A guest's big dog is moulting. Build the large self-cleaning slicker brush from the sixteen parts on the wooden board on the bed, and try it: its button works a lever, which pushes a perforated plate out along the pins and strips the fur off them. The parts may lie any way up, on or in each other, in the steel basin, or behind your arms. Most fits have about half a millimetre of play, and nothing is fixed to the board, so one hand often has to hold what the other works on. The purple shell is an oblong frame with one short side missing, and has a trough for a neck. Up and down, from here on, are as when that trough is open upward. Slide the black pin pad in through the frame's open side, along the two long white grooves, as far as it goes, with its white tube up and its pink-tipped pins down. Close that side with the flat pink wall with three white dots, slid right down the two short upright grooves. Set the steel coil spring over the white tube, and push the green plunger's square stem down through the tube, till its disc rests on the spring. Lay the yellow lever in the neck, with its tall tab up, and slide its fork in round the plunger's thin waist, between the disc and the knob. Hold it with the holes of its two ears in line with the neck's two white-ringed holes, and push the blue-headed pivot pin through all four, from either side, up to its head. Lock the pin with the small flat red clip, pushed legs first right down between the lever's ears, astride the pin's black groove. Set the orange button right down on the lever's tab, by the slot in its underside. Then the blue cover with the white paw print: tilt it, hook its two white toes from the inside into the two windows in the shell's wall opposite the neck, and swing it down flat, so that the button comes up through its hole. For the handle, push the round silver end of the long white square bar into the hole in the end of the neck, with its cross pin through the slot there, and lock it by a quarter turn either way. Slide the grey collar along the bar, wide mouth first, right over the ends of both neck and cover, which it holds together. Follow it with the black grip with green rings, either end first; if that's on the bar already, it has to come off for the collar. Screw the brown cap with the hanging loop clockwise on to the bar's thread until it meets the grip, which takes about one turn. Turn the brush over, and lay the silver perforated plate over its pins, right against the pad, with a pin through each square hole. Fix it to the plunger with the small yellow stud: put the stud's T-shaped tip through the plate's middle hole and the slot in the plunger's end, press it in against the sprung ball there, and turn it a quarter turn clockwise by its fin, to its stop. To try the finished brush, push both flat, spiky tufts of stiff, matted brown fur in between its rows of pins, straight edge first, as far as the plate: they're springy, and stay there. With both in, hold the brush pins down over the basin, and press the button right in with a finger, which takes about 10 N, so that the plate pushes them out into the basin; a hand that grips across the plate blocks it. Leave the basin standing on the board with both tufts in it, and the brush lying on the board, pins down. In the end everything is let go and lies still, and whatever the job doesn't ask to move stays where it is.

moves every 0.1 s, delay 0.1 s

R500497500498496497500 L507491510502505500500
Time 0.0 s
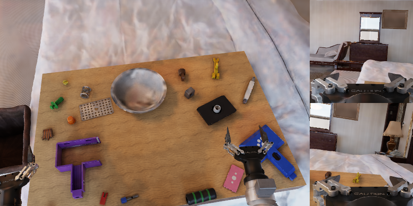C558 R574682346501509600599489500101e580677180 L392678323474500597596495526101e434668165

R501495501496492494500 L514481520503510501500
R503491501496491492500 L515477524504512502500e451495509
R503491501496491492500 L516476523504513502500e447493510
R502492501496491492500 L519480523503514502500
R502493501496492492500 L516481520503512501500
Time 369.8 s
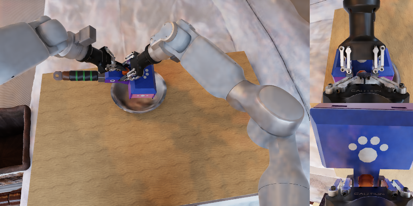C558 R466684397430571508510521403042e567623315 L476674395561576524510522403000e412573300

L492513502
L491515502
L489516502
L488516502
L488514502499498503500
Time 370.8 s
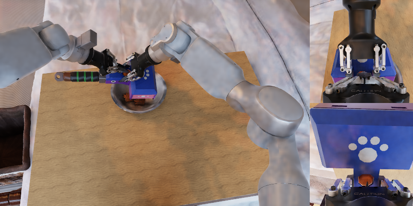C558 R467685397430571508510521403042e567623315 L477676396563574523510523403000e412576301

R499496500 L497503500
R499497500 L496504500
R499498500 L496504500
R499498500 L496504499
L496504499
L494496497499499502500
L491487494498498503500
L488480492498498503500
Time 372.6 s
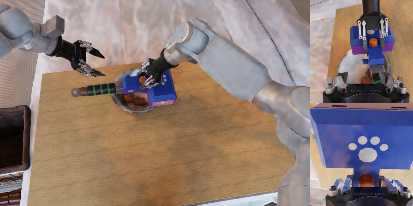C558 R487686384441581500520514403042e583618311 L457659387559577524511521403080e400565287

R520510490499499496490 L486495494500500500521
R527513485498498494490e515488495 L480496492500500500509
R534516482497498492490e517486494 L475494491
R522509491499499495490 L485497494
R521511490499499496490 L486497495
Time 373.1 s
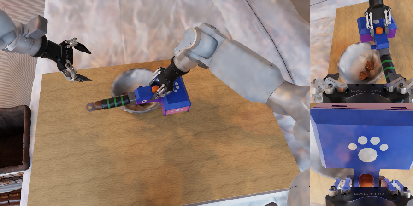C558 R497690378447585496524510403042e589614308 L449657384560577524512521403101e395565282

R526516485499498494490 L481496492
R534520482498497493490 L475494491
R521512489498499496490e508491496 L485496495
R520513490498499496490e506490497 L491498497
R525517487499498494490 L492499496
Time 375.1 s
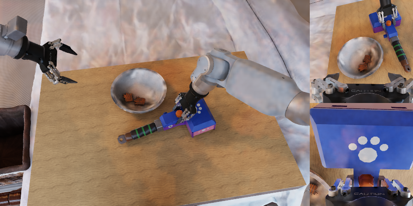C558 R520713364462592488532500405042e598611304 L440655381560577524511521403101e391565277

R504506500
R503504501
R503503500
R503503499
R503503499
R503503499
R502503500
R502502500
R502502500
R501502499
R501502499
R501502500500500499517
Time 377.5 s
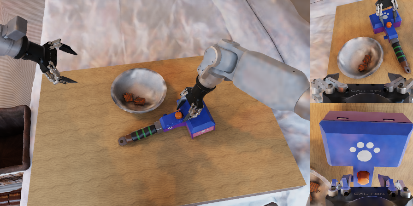C558 R526701365463592487532500405068e600604303 L440655381559577524511521403101e391565277

R501462503500500500532
R499461502500500500514
R498470503e499479497
R499479502e499481497
R501491501
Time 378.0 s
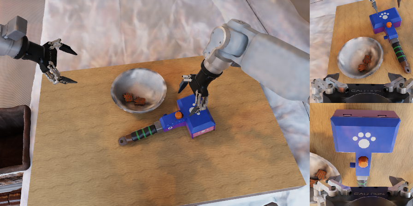C558 R526686365463592487531499405100e601597301 L440655381559577524511521403101e391565277

R499496500
hold
hold
hold
hold
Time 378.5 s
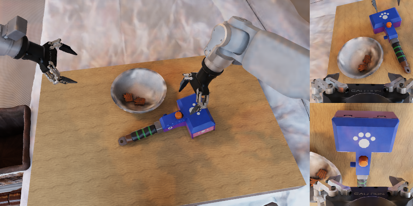C558 R526685365463592487532500405100e601595301 L440655381559577524511521403101e391565277

hold
hold
hold
hold
hold
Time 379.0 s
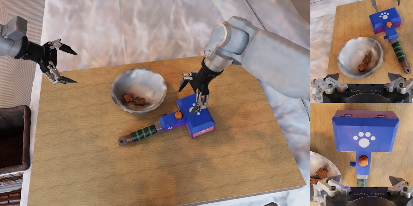C558 R526685365463592487532500405100e601595301 L440655381559577524511521403101e391565277

hold
hold
hold
hold
hold
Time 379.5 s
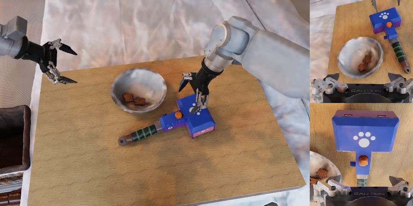C558 R526685365463592487532500405100e601595301 L440655381559577524511521403101e391565277

done
